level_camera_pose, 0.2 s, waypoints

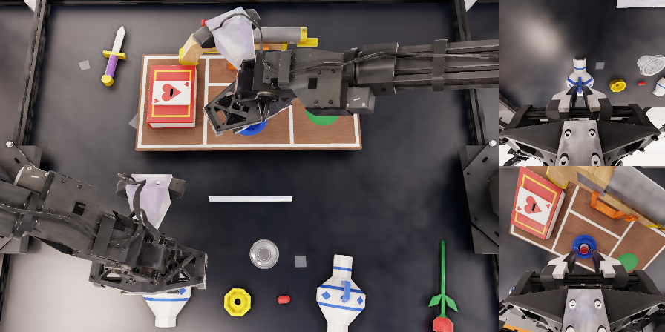R -5 622 276, -13 97 22, 88 2 47, 31. L -140 639 -2, 0 98 -18, 100 0 -2, 8. Camera 693, -1 96 27, 100 1 0
R499656319487597522588502547031 L465660249500598482600500498008

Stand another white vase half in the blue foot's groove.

R499652318486597522588502547032 L465660249501598482600499498000
